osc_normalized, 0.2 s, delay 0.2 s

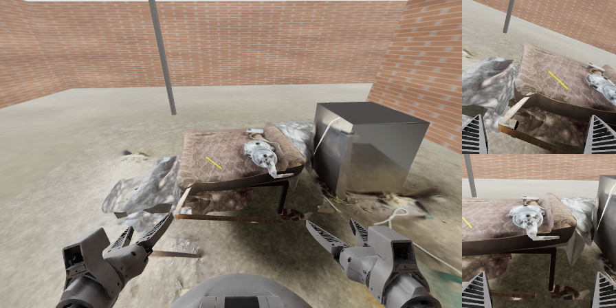R 342 -267 311, 92 0 -38, 1 -100 2, 119. L 345 261 320, 93 -2 -36, 11 -94 32, 119. Base. Camera 38 24 754, 84 0 -54, -1 -100 -1

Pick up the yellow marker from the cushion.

[0.000, 0.000, 0.000, 0.000, 0.000, 0.000, -0.98, 0.000, 0.000, 0.000, 0.000, 0.000, 0.000, -0.98, 0.063, 0.000, 0.000]
